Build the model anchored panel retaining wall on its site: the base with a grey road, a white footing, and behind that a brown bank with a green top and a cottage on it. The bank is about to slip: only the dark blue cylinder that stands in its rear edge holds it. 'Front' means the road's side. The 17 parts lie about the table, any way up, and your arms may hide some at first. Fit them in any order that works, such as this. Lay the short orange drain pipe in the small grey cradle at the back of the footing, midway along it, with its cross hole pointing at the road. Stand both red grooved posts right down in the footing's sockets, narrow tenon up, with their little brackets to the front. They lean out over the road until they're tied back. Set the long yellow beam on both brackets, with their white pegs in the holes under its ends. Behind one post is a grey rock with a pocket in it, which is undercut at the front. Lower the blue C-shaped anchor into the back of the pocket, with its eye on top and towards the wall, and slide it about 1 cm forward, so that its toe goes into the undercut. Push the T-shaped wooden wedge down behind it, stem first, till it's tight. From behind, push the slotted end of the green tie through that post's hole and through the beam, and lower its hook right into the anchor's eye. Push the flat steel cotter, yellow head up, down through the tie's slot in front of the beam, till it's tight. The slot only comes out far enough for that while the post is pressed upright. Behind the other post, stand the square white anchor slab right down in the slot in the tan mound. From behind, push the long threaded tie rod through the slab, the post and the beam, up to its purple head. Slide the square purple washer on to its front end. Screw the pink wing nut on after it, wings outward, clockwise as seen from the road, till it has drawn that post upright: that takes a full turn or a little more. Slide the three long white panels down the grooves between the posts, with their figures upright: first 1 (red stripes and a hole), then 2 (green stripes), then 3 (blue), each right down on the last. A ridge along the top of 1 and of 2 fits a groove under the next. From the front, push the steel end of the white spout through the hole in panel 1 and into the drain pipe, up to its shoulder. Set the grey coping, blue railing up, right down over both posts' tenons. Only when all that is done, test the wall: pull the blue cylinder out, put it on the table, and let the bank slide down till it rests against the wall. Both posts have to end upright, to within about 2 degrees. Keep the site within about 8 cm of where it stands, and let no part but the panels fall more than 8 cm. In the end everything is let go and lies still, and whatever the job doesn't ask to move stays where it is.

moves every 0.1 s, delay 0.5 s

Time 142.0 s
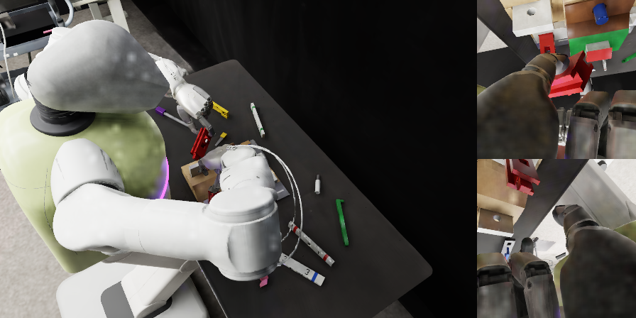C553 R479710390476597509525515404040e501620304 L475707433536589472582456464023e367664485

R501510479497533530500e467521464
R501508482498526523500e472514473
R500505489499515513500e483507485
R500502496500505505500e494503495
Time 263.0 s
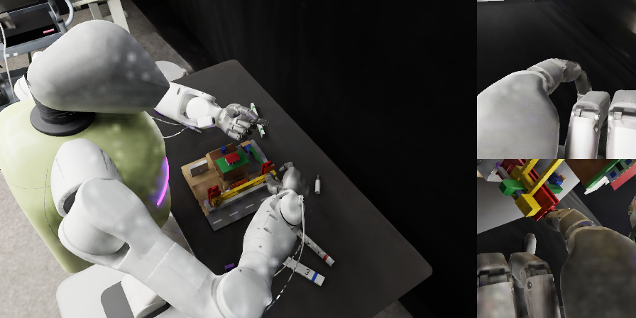C553 R531724407470564570410506456024e496670293 L516673416537434435572565475000e400686473

L500523498524502492500e503498500
L500525499524502492500e503498501
L500526501524502493500e503498501
L500527503523502494500e502498500
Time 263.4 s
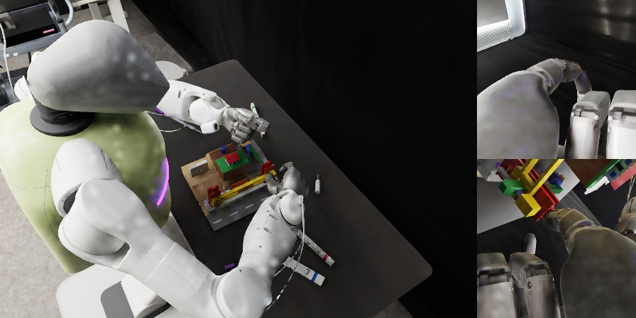C553 R531724407470564570410506456024e496670293 L516679414528456415582557498000e401685473

L500528505523502494500e502498500
L501528507522503495500e503498500
L501528509521503496500e503498500
L501527511521502496500e502498500
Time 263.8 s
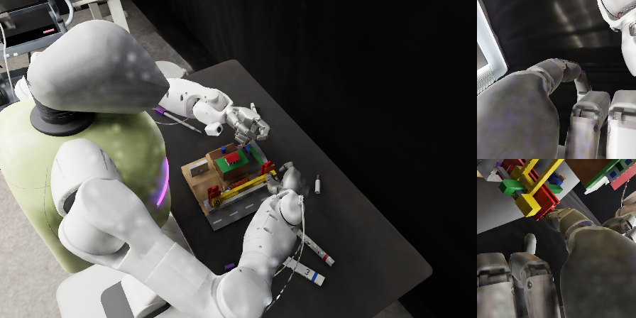C553 R531724407470564570410506456024e496670293 L515690413522487403589544514000e402684473

L501527512521502496500e502499500
L501526513520503497500e502498500
L501524515518503498500e503498500
L501523516518502498500e502498500
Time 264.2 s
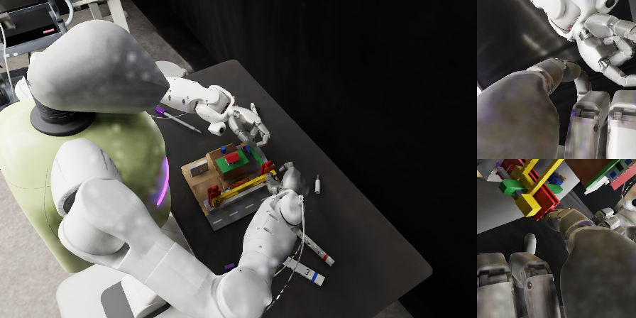C553 R531724407470564570410506456024e496670293 L516702416518519404593530524000e403684474

L500522516517502499500e502499500
L500521517516502499500e502499500
L501519517515502499500e502499500
L500516516513502500500e502499500
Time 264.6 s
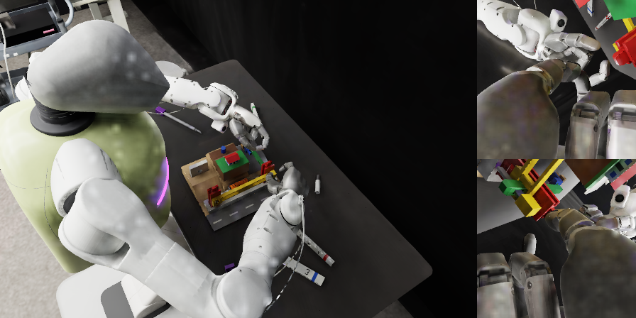C553 R531724407470564570410506456024e496670293 L516713421517547413595517527000e404683474

L500514515512501500500e502499500
L500513514511501500500e501499500
L500512513510501500500e502499500
L500510512509501500500e501499500
